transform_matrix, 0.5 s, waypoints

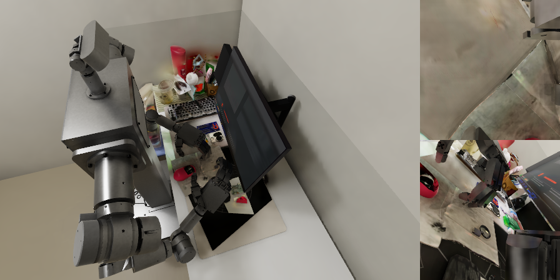R 287 -154 149, 1 93 -37, -99 -4 -12, 110, tips -62 -34 151, -95 -159 147, -71 -178 144, -6 -90 64. L 249 30 36, -27 -14 -95, 94 -26 -23, 86, tips -59 67 139, -76 160 130, -57 191 129, -11 105 32. Camera 181 -537 973, 16 55 -82, 96 -28 0
right matrix: 0.130 -0.991 0.010 0.287 -0.372 -0.040 0.927 -0.154 -0.919 -0.124 -0.374 0.149; gripper: 0.110; thumb: -0.062 -0.034 0.151; index: -0.095 -0.159 0.147; middle: -0.071 -0.178 0.144; ring: -0.006 -0.090 0.064
left matrix: 0.212 0.939 -0.272 0.249 0.956 -0.257 -0.140 0.030 -0.201 -0.230 -0.952 0.036; gripper: 0.086; thumb: -0.059 0.067 0.139; index: -0.076 0.160 0.130; middle: -0.057 0.191 0.129; ring: -0.011 0.105 0.032

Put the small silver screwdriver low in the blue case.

right matrix: 0.132 -0.991 0.005 0.287 -0.371 -0.045 0.927 -0.153 -0.919 -0.125 -0.374 0.149; gripper: 0.112; thumb: -0.062 -0.035 0.151; index: -0.095 -0.158 0.147; middle: -0.070 -0.178 0.144
left matrix: 0.219 0.936 -0.275 0.238 0.953 -0.265 -0.144 0.033 -0.208 -0.231 -0.950 0.037; gripper: 0.087; index: -0.076 0.159 0.130
